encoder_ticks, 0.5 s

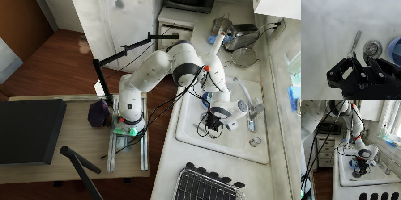R joints 4 33 -8 -119 19 142 1, 532 -21 -63, -15 13 -98, 33 94 8, 30. Camera 87 -469 981, 2 54 -84, 100 -4 0
2094,2426,1955,689,2265,3669,2054,30

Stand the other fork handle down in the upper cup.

2037,2609,1942,914,2328,3476,2233,30
